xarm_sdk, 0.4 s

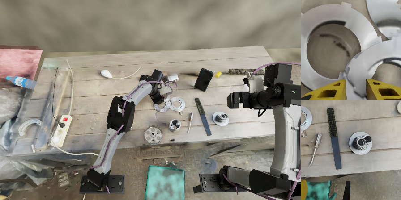R 270 -332 312, 46 0 -89, 0 -100 0, 94. L 471 -4 19, 15 -32 -94, -92 -39 -1, 19. Camera -83 47 898, 53 1 -85, -1 -100 -1
right.set_servo_cartesian([269.8, -332.3, 311.8, -180.0, -27.2, -0.1])
right.set_gripper_position(849)
left.set_servo_cartesian([470.5, -3.8, 19.1, -179.2, -20.4, -67.1])
left.set_gripper_position(172)

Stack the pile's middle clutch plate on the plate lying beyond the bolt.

right.set_servo_cartesian([269.9, -332.2, 312.0, -180.0, -27.2, -0.1])
right.set_gripper_position(850)
left.set_servo_cartesian([466.1, 2.6, 74.3, -179.9, -19.3, -66.3])
left.set_gripper_position(0)
